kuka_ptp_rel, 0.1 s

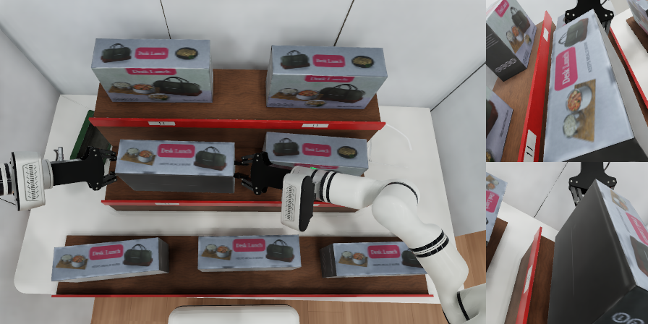R joints 30 94 -106 -93 -99 -53 101, 407 -4 249, 34 78 -53, 84 0 54, 23. L joints -26 -81 71 47 83 93 -54, 414 261 251, 34 -76 -55, -85 1 -53, 24. Camera 161 13 955, 35 -3 -94, 0 -100 3

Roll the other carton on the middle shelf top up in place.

R: PTP_REL {A1 -1.74, A2 -0.71, A3 2.18, A4 1.59, A5 5.94, A6 -2.75, A7 -5.93}
R: GRIP(23.5)
L: PTP_REL {A1 0.20, A2 -0.51, A3 -0.37, A4 0.17, A5 -1.41, A6 1.53, A7 -0.28}
L: GRIP(23.4)
